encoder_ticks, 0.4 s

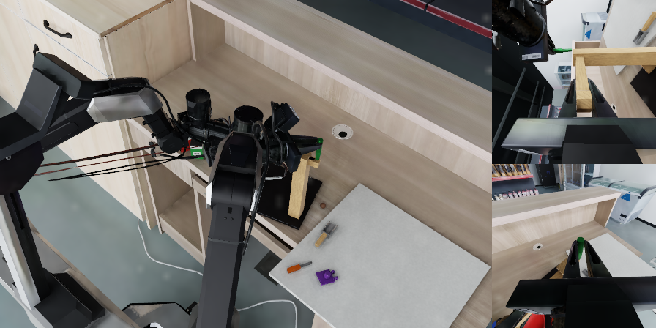R joints 34 132 -70 -59 -64 4, 509 -183 297, 85 -51 -16, -51 -86 3, 11. L joints -29 155 -90 -69 -42 94, 487 -59 221, 34 -94 1, 0 -1 -100, 18. Camera -151 -547 1073, 50 43 -75, 65 -76 0
2434,3546,1251,1380,1316,2098,11,1719,3810,1020,1261,1576,3120,18

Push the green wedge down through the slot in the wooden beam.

2442,3567,1232,1345,1308,2080,0,1719,3810,1020,1261,1576,3120,0
